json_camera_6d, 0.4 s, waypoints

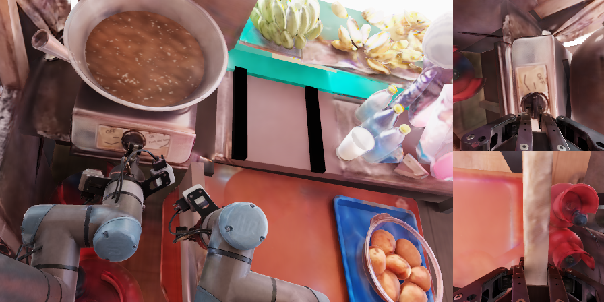R -64 191 934, -30 23 92, -95 -6 -30, 31. L -222 -2 962, -10 -51 85, 36 -82 -45, 13. Camera 1065, 30 -43 -85
{"right": {"position": [-0.064, 0.191, 0.934], "rotation": [0.015, 0.971, -0.239, -0.953, -0.059, -0.298], "gripper": 0.031}, "left": {"position": [-0.222, -0.002, 0.962], "rotation": [-0.926, -0.263, -0.272, 0.364, -0.817, -0.447], "gripper": 0.013}}

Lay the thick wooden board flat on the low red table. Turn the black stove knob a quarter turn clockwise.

{"right": {"position": [-0.064, 0.191, 0.934], "rotation": [0.015, 0.971, -0.240, -0.953, -0.059, -0.299], "gripper": 0.000}, "left": {"position": [-0.219, 0.008, 0.946], "rotation": [-0.926, -0.263, -0.271, 0.363, -0.817, -0.449], "gripper": 0.013}}
